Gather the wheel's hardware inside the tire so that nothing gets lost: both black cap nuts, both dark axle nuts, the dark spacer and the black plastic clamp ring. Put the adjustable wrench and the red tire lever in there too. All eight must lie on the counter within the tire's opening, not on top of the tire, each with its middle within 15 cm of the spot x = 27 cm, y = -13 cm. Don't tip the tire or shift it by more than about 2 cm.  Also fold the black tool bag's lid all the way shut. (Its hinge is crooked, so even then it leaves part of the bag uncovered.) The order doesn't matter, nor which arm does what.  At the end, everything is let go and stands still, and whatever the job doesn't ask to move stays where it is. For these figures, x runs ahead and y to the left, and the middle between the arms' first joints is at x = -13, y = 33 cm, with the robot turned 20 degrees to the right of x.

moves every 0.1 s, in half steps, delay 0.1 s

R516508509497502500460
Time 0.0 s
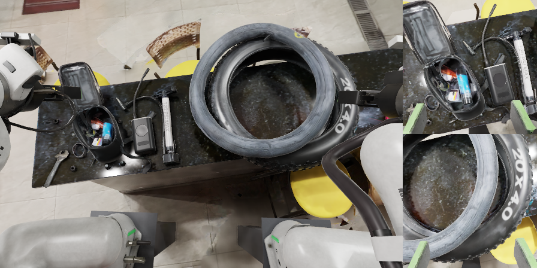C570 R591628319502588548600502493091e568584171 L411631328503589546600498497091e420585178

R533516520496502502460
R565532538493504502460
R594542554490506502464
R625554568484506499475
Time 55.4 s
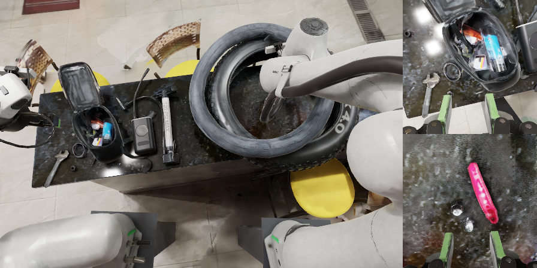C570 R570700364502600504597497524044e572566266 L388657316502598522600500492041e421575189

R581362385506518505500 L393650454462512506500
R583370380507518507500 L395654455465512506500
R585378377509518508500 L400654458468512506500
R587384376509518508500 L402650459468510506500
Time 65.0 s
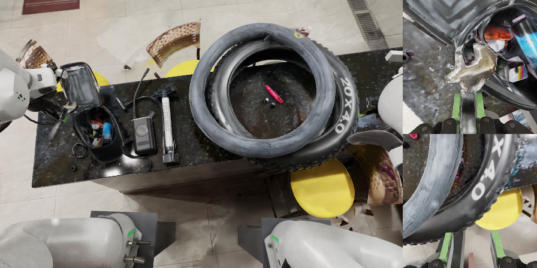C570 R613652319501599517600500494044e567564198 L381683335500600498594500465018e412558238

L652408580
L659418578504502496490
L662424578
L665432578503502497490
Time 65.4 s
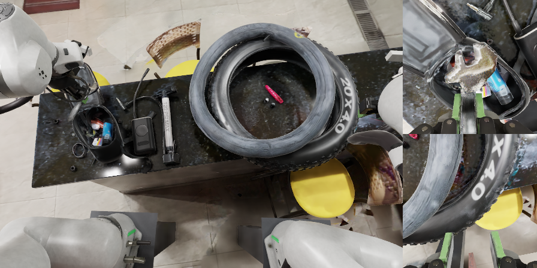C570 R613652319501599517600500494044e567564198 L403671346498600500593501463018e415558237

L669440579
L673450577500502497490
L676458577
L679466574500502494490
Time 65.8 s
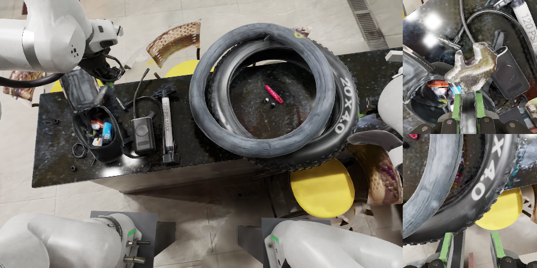C570 R613652319501599517600500494044e567564198 L431662357498600500592502461018e419558244

L681470571
L684478566500502494490
L687482563
L691490555498504496490
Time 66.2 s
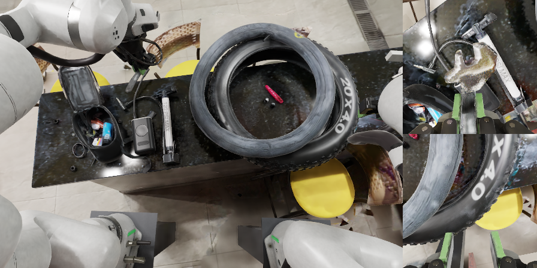C570 R613652319501599517600500494044e567564198 L453659364498600501591502459018e423559252

L692496551
L694504545
L693512541498502496490
L691522534498504496490
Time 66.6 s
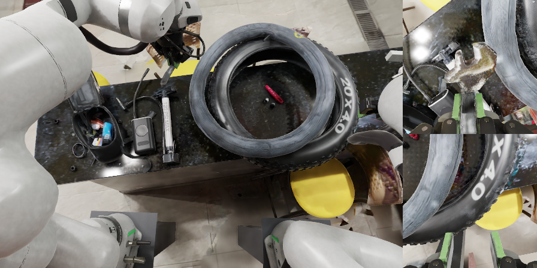C570 R613652319501599517600500494044e567564198 L480660369498600500590502457018e431562264

L688532529
L684544522500504497490
L682554518
L675570511503504497490
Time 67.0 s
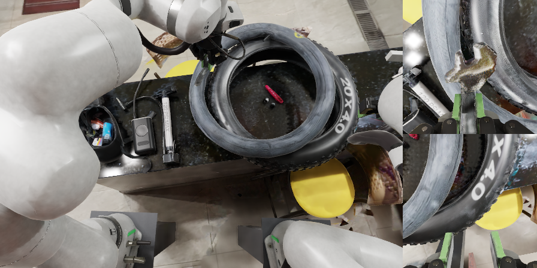C570 R613652319501599517600500494044e567564198 L506667370499600499589501455018e441569275

L670580507
L659598504503504494490
L653610505504502493490
L633622506504502493490
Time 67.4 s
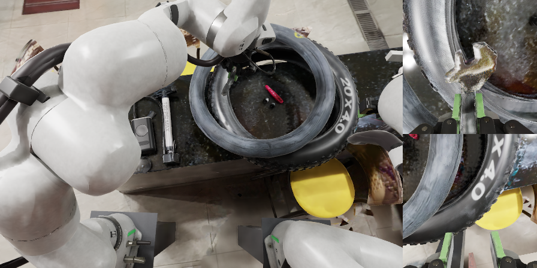C570 R613652319501599517600500494044e567564198 L528681367497600498588502453018e452579284

L618628508504502493490
L597626510504500493490
L581622512505500491490
L564604516505498491490
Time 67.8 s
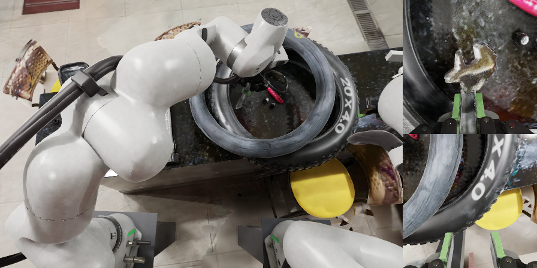C570 R613652319501599517600500494044e567564198 L541703364496600497587502451018e462592290

L552588518505498491490
L541562521505498491490
L535542521508500491490
L531524523508500491490
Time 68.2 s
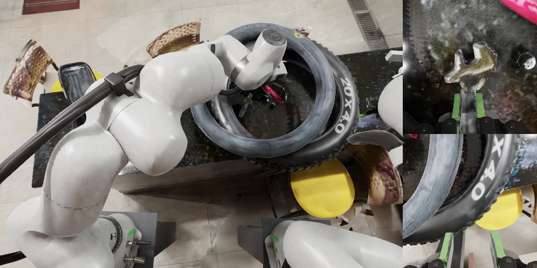C570 R613652319501599517600500494044e567564198 L545719363496600496587501451018e467601294

L528512520507498493490
L526502519507498493490
L526498519507498493490
L525498517507498493490
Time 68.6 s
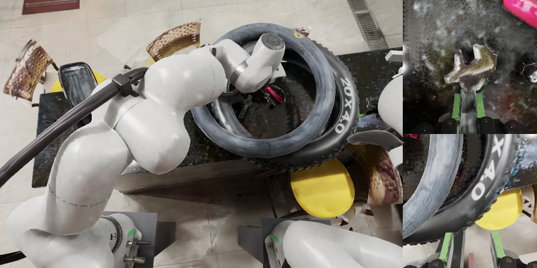C570 R613652319501599517600500494044e567564198 L546723364497600497587501451018e468604295

L525496514507498493490
L523496513507498493490
L523496513507500493490
L522496512505500494490
L520496513505500494490
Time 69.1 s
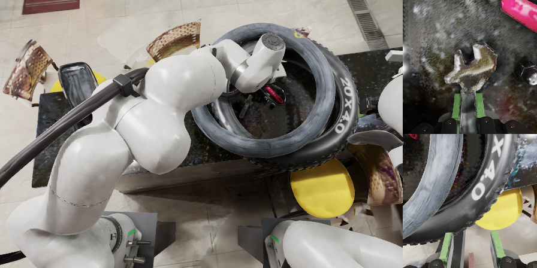C570 R613652319501599517600500494044e567564198 L547723365497600498587501451018e468604295

L517494511505498494490
L513494509
L507494504
L503496503
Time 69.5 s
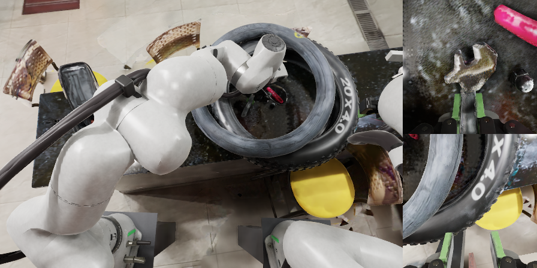C570 R613652319501599517600500494044e567564198 L549723366500600500587500452018e468605295

hold
hold
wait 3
L500498497497500500524
L500498497497500500524
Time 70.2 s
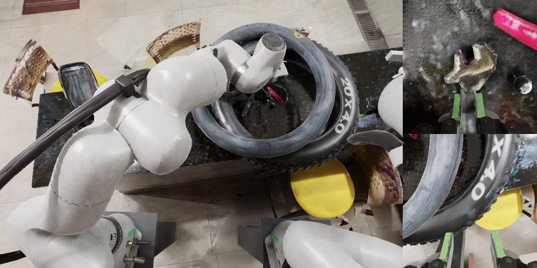C570 R613652319501599517600500494044e567564198 L549722366500600500588500452018e468605295

L500498497497500500524
L498500496497500500515
L497502494497500500506
L497502494
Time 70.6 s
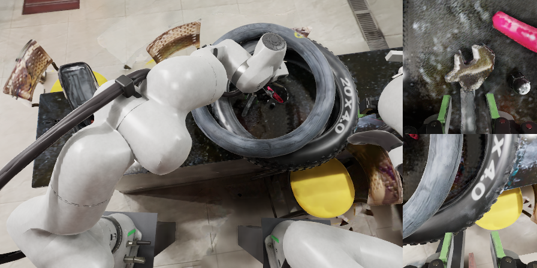C570 R613652319501599517600500494044e567564198 L549722367500600501588500452042e468605295

L497502494
L496502496
L496502496
L496502496
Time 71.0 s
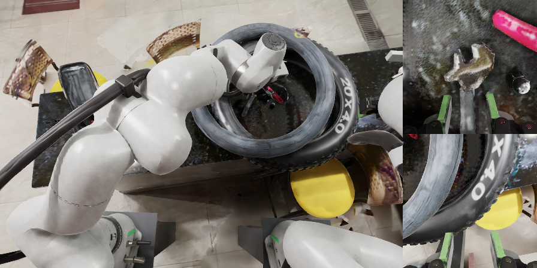C570 R613652319501599517600500494044e567564198 L549722366500600500588500452042e468605295

L497502497
hold
L497480500
L497456500
L489414503
L482376505
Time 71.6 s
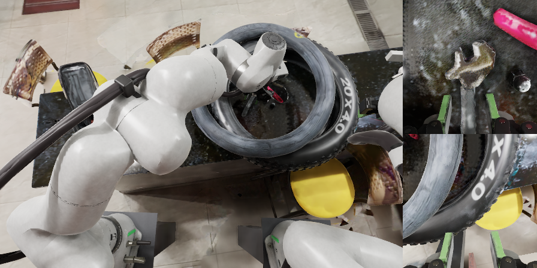C570 R613652319501599517600500494044e567564198 L549720366500600500588500453042e468603294

L459346512500498500500
L438330517
L410336521500494500500
L388350522500492500500
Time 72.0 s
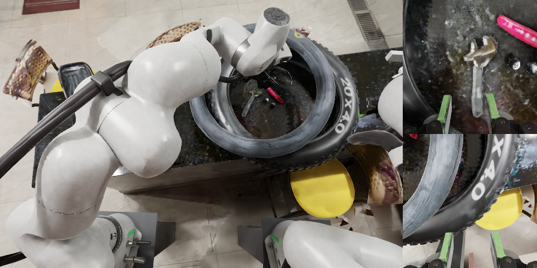C570 R613652319501599517600500494044e567564198 L545700371500600500589500455042e463594292

L364372522500490500500
L351390521499488501500
L337410518499486501500
L329424515499486501500
